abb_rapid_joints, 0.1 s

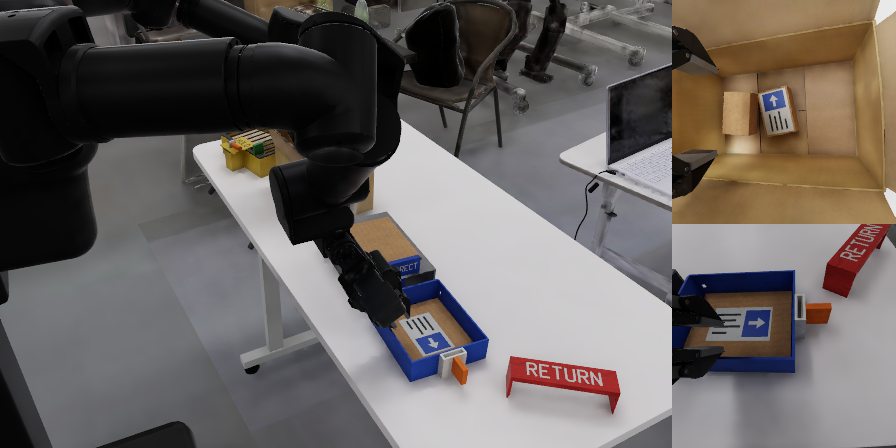R joints -101 -32 140 -112 109 -45 27, 441 -215 69, 50 -3 -86, -86 5 -50, 20. L joints -80 44 -101 -79 -1 40 -69, 525 327 117, 0 17 -99, -100 -2 0, 74. Camera 39 -869 761, 34 75 -56, 91 -42 0
T_ROB_R: MoveAbsJ [-100.7,-32.0,140.4,-112.0,109.0,-45.3,26.9], vmax, fine, tool0;
T_ROB_R: g_MoveTo 20.1;
T_ROB_L: MoveAbsJ [-80.3,43.7,-101.3,-78.9,-0.5,39.7,-68.9], vmax, fine, tool0;
T_ROB_L: g_MoveTo 74.2;

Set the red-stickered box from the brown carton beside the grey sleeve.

T_ROB_R: MoveAbsJ [-101.0,-32.1,140.4,-112.3,108.8,-45.5,27.0], vmax, fine, tool0;
T_ROB_L: g_MoveTo 74.5;
